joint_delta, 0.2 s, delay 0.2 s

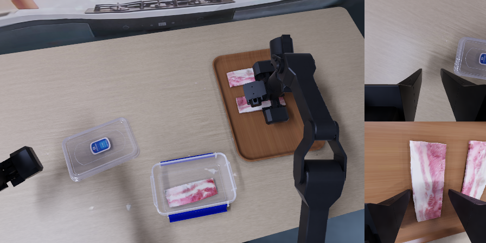R joints -14 142 128 -64 -2 -99, 514 -345 30, 20 -2 -98, 98 -7 20, 65. L joints 19 107 96 -61 0 -1, 397 359 141, 29 10 -95, 34 -94 1, 30. Camera 153 8 779, 42 -11 -90, -24 -97 1

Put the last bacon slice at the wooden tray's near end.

R504462477483501504502 L500500500500500500499
